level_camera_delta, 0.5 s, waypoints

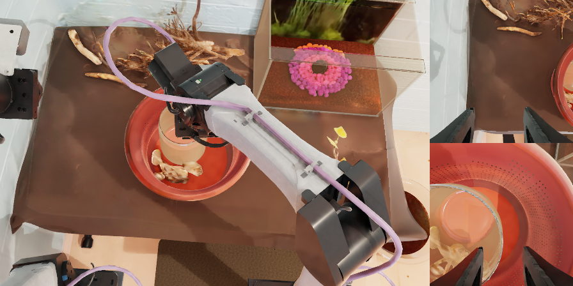R 35 718 315, 11 95 28, 99 -12 4, 31. L -253 566 295, 3 87 50, 100 -1 -6, 39. Camera 870, 7 93 36, 100 -7 0

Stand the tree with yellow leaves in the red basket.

R673381455494485517501 L500500500500500500501
